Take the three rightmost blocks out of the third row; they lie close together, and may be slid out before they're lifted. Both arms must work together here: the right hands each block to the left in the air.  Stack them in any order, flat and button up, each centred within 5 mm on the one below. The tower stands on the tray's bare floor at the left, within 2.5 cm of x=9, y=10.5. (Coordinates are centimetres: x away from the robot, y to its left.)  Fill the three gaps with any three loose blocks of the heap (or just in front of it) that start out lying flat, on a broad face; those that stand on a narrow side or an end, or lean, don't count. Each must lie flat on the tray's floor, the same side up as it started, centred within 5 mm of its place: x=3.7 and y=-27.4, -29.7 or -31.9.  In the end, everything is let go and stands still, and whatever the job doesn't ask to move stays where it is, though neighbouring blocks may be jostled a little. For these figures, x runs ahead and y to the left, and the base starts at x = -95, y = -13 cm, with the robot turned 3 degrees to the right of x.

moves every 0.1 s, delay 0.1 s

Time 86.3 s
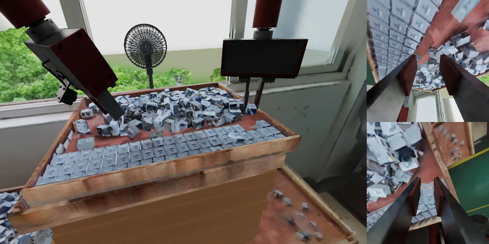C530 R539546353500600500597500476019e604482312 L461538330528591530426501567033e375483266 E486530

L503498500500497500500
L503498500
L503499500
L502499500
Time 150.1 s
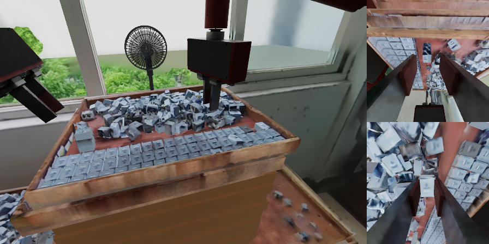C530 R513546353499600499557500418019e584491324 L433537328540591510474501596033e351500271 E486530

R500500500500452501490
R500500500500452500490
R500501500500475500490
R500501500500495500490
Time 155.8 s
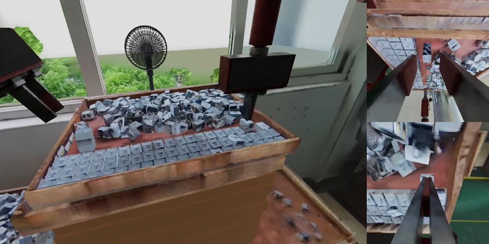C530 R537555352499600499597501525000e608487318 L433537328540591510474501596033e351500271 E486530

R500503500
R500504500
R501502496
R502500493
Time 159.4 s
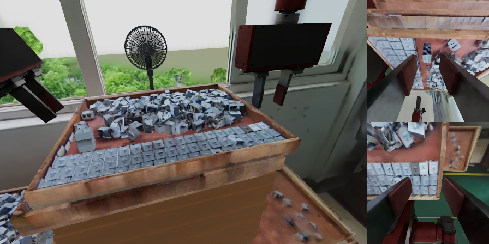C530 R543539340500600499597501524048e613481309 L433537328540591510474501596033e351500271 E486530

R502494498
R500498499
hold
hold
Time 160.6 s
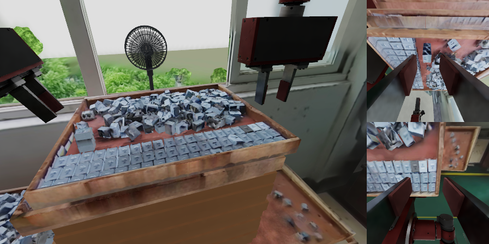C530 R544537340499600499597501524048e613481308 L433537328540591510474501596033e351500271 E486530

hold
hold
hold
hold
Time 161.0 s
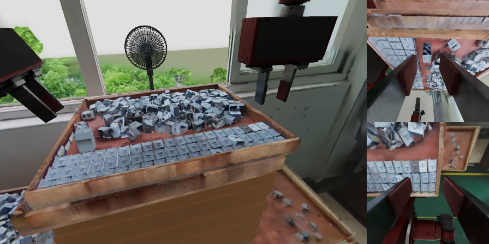C530 R544537340499600499597501524048e613481308 L433537328540591510474501596033e351500271 E486530

done
